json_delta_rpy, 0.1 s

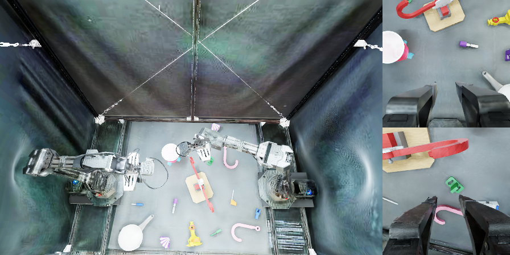R 145 -59 152, -13 -4 -99, 96 23 -14, 28. L -4 211 300, 0 -39 -92, -100 0 0, 23. Camera -219 16 1240, 44 -1 -90, 1 -100 1

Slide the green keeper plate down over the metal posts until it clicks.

{"right": {"position": {"x": 1.3, "y": -3.6, "z": -6.5}, "rotation": {"roll": -0.2, "pitch": -0.5, "yaw": -3.8}, "grip": 0.47}}
